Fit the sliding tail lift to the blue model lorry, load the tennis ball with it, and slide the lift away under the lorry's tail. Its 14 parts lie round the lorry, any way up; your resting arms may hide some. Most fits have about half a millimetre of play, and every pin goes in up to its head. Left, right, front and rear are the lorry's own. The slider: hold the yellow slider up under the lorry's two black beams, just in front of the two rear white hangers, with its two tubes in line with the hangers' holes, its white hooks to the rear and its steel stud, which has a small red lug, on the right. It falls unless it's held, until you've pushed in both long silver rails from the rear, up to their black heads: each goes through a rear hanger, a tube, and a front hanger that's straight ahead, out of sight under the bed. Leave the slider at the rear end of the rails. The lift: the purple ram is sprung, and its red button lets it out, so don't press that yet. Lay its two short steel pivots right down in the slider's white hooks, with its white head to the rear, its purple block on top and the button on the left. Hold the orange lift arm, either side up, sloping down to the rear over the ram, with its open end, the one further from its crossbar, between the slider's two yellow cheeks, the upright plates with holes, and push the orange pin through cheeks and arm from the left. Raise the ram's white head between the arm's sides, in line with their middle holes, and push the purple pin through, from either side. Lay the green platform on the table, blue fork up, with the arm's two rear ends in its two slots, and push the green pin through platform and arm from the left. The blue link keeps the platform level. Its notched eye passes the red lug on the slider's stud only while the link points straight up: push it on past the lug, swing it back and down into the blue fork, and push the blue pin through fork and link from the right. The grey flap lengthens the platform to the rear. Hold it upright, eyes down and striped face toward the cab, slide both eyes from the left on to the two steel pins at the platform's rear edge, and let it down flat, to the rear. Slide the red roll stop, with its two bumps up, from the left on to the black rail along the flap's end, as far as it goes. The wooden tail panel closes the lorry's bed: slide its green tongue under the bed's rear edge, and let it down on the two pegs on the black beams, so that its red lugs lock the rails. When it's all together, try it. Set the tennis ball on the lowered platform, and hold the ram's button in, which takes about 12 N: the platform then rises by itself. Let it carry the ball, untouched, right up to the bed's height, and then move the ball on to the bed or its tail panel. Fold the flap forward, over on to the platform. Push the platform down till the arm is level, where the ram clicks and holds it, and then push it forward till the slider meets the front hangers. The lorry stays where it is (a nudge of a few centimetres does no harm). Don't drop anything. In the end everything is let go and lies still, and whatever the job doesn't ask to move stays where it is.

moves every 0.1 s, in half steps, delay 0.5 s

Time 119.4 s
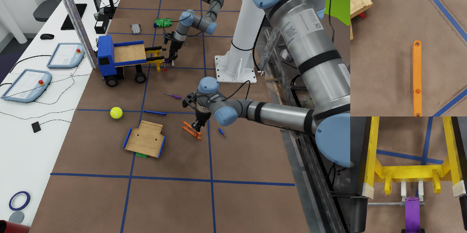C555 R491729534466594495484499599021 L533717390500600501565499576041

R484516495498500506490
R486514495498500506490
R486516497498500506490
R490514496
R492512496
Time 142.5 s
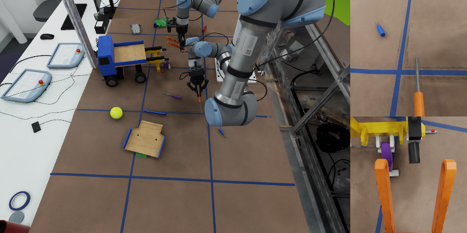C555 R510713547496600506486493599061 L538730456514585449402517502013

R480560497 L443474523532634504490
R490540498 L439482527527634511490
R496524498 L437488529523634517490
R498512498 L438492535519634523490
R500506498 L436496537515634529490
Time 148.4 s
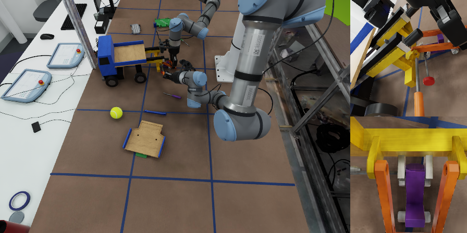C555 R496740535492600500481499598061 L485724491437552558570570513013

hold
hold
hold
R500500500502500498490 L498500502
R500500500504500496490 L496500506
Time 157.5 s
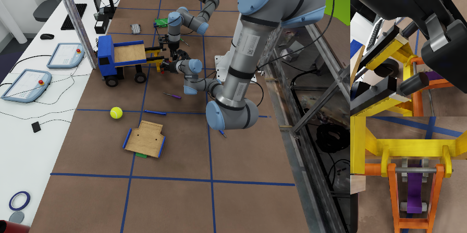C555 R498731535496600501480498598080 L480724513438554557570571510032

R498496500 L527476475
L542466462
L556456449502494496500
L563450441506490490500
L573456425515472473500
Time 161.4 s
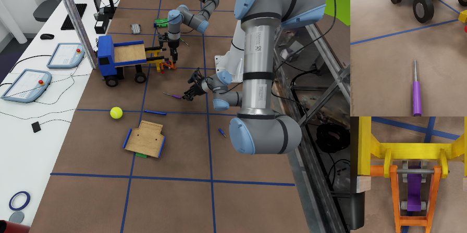C555 R497728535496600501480498598080 L514734460439574527540500592032

L490502502
L494498502
L494498502
L496498502
hold
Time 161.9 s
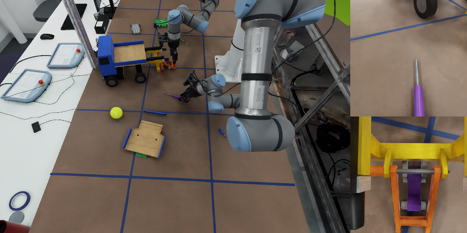C555 R497728535496600501480498598080 L509741462439574527540500592032

hold
hold
hold
hold
R508500502500502500460 L502500498500500498467
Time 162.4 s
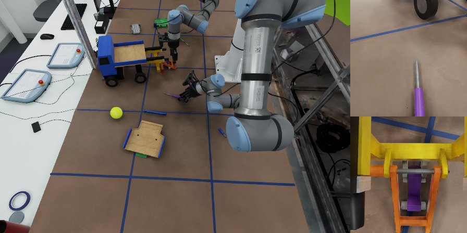C555 R497728535496600501480498598080 L508741462439574527540500592032

R518498503498502500460 L502500498500500498467
R527488515498514504460 L502500498500500498467
R533478526498526508490
R520464535495552516462 L500498500500500500479
R506454538493576522479 L500500500500500500487
R489450531485596529488 L500488500500500500487
R479448523480610533488 L500478500500500500487
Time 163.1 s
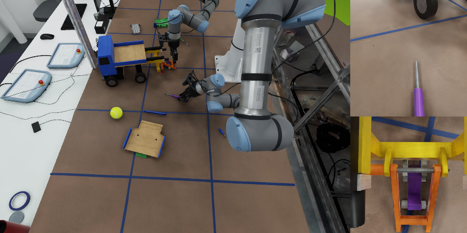C555 R498728535496600501481499598073 L508741462439575527540499592027

R474454511474616533500 L500454502498504500490
R472460503466620536500 L500434502498508498490
R474470493460620534500 L495436522498532492490
R477476487454620534500 L490442543497554486490
R481488481449616530500 L480466577499582486490
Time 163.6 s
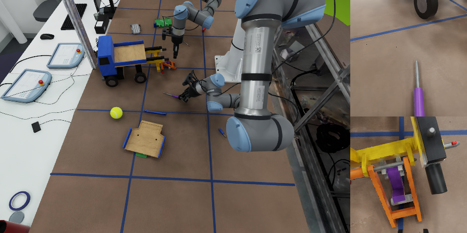C555 R500723540487599500510501599029 L508740462439575527540499592013

R487496477445612531500 L473486605502604490490
R491506474447596525500 L468506624506616498490
R495512474451584522500 L466518634510622506490
R499516476461562516500 L468520628513614511490
R499518482471546511500 L471518617515604515490
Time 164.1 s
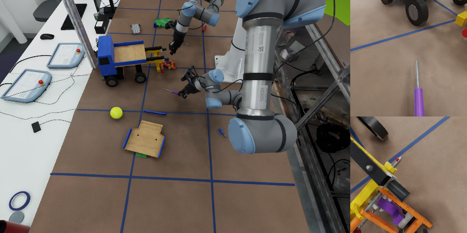C555 R496717540469595497564524573028 L508733464445577532549499587013

R501514488480530507500 L477512603513578513490
R500510492488518505500 L480506591511556512490
R500506496494510502500 L485504575506534508490
R500504498 L487502561504518504490
L492500540502510502490
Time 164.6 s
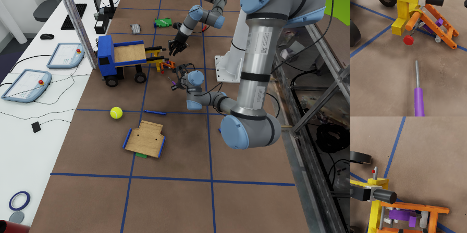C555 R495718536454588492584546527028 L503734482473577558588496546013

L493500526
L497500514
L498500508
L498502504
hold
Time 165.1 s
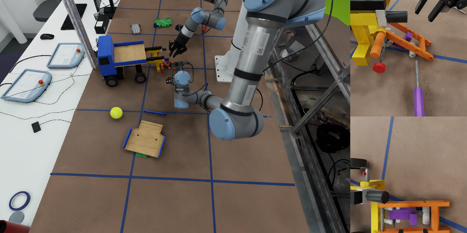C555 R495719535451587491585550515028 L501735494487573567598499520013

hold
hold
hold
hold
hold
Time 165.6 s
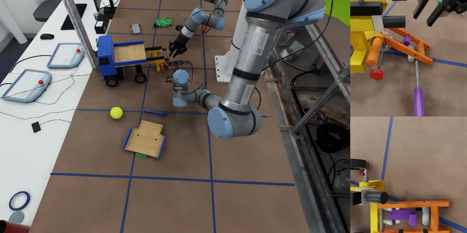C555 R495720535451587491585550515028 L500735497488572568598499518013

R496506500
R492512500
R482530499
R472544499
R466552498
R464558496
R464558496
R466558496
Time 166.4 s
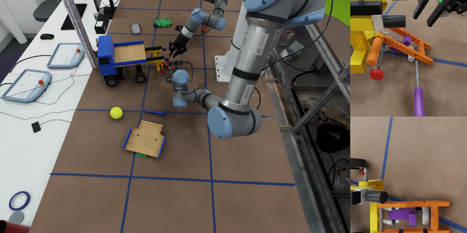C555 R495720535451587491585550515028 L500735497488572568598499518013

R472548497
R476540497
R484526499
R488516501
R492508500
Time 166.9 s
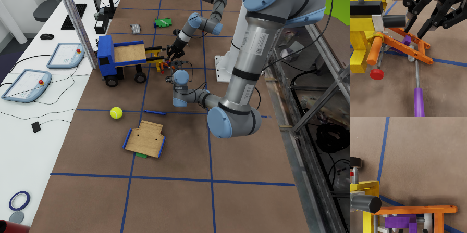C555 R490728534451587491585550515028 L500735497488573568598499518013

R494504502
R496502502
hold
R498500502500500498472
R498500502500500498472
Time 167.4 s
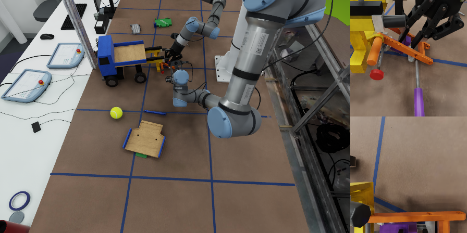C555 R488733534451587491585550515028 L500735497488572568598499518013

R500500500500500498472
hold
R500500500500500500486
R500500500500500500487
R500500500500500500487
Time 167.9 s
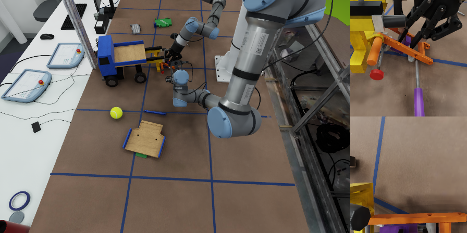C555 R487734534451587491585550515028 L500735497488572568598499518013

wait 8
R500498500502500496490
R500494500502500490490
R500492500503500480490
R502488500505500472490
R502486500506500466490
R500484500506500462490
R500484500506500460490
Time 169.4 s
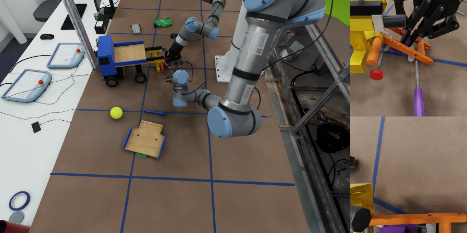C555 R487734534452587491586549515013 L500735497488572568598499518013

R498484498506500460490
R498486500506500464490
R498488500505500470490
R500490500503500480490
R500494500503500488490
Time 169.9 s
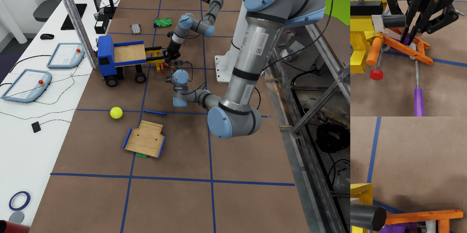C555 R487732534465594494592535516013 L500735497488572568598499518013

R500496500502500494490
hold
hold
hold
hold
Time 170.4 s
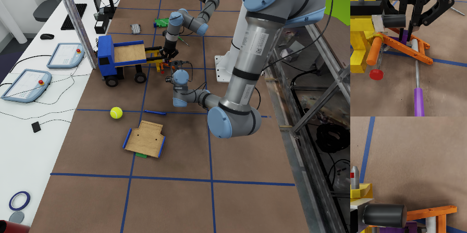C555 R487730534482598496597518517013 L500735497488572568598499518013

hold
hold
L498500504
L498500506
L496500510
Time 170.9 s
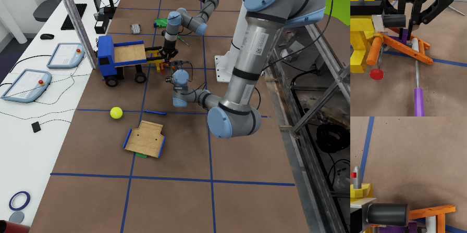C555 R487730534484599497597516517013 L500735497488573568598499518013

L495500514
L495500516
L495500518
L495500518
L495500520
L497500520
L497500520
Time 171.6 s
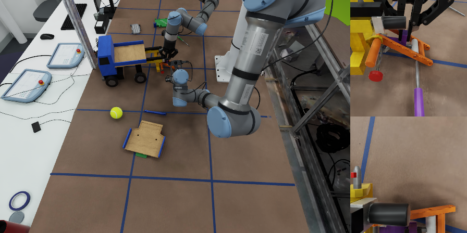C555 R486729534484599497597517517013 L500735498488572568598499518013

L497500524
L497502526
L497502526
L499502526
L501504520
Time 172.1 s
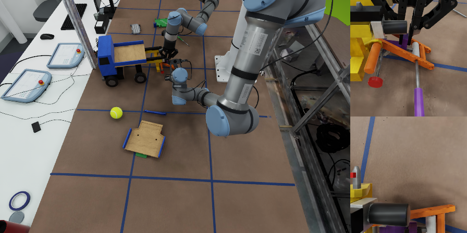C555 R486729534484599497597517517013 L499735501488572568598499518013

L503502514
L502502508
L504502504
L504504504
L504504502
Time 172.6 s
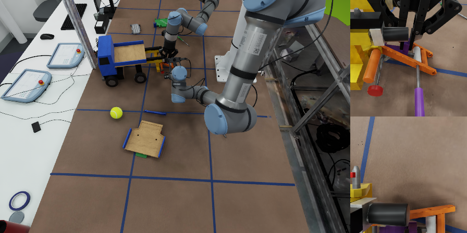C555 R487729534484599497597517517013 L498735504488572568598499518013

L504504502
L504502502
hold
hold
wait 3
L498498508
